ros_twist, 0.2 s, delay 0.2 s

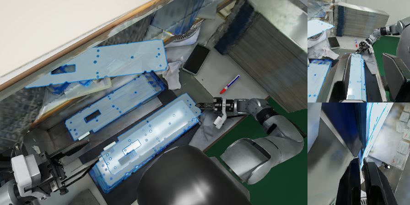R 180 -261 48, 68 61 -40, 13 44 89, 4. L 215 114 349, -9 -99 -12, -99 8 13, 38. Camera 118 19 718, 26 -20 -94, -62 -79 0

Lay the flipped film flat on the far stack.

right_twist: {linear: {x: -0.002, y: 0.001, z: 0.002}, angular: {x: 0.00, y: -0.01, z: 0.02}}
right_gripper: {position: 0.034}
left_twist: {linear: {x: 0.000, y: 0.000, z: 0.000}, angular: {x: 0.00, y: 0.00, z: 0.00}}
left_gripper: {position: 0.039}
